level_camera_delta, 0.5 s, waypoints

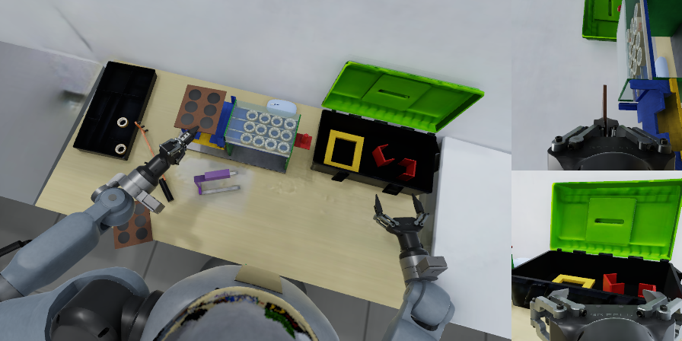R 403 831 198, -2 26 97, 100 0 2, 103. L -165 740 362, 66 -1 75, 1 100 0, 5. Camera 948, 0 95 31, 100 0 0

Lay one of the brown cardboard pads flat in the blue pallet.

L509516510500504501495
